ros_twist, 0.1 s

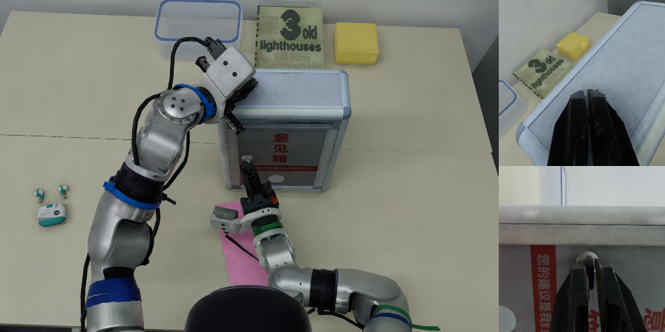R 394 9 142, 96 28 -1, 1 2 100, 5. L 464 1 295, 66 -63 -41, -75 -61 -26, 0. Camera 2 3 870, 48 0 -88, 0 -100 0

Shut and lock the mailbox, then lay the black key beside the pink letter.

right_twist: {linear: {x: 0.000, y: 0.000, z: 0.000}, angular: {x: -0.71, y: 0.02, z: 0.01}}
right_gripper: {position: 0.000}
left_twist: {linear: {x: 0.000, y: 0.000, z: 0.000}, angular: {x: 0.00, y: 0.00, z: 0.00}}
left_gripper: {position: 0.000}
